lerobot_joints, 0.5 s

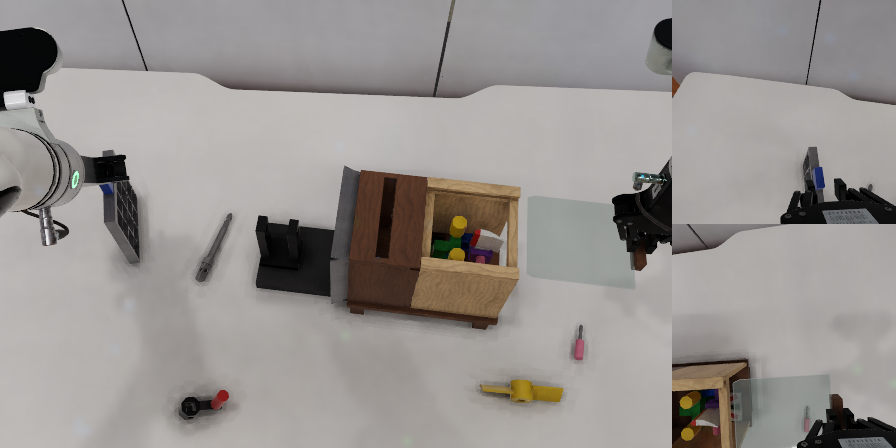R joints 65 80 -129 -56 -100 -84 -141, 410 -238 145, 0 -3 -100, -10 -100 3, 10. L joints -33 -76 117 96 -41 -72 -57, 454 308 163, 49 11 -86, 21 -98 0, 25. Camera 94 51 776, 46 2 -89, 4 -100 0
{"right_j1.pos": 64.7, "right_j2.pos": 79.8, "right_j3.pos": -129.1, "right_j4.pos": -56.2, "right_j5.pos": -100.4, "right_j6.pos": -84.1, "right_j7.pos": -141.1, "right_grip.pos": 17, "left_j1.pos": -33.1, "left_j2.pos": -75.6, "left_j3.pos": 116.9, "left_j4.pos": 95.5, "left_j5.pos": -40.7, "left_j6.pos": -72.0, "left_j7.pos": -57.1, "left_grip.pos": 41}

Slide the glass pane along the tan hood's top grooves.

{"right_j1.pos": 65.9, "right_j2.pos": 81.0, "right_j3.pos": -129.4, "right_j4.pos": -55.9, "right_j5.pos": -100.6, "right_j6.pos": -84.3, "right_j7.pos": -139.6, "right_grip.pos": 0, "left_j1.pos": -33.1, "left_j2.pos": -75.6, "left_j3.pos": 116.9, "left_j4.pos": 95.5, "left_j5.pos": -40.7, "left_j6.pos": -72.0, "left_j7.pos": -57.1, "left_grip.pos": 40}
